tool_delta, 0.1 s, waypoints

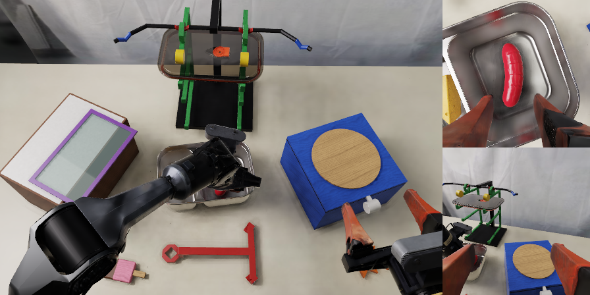R 232 521 207, -19 17 97, 98 -3 20, 89. L 8 773 372, 6 95 31, 97 1 -22, 45. Camera 849, 0 86 50, 100 0 0

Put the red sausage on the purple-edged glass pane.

R500500500501500501501 L506500497499503498501
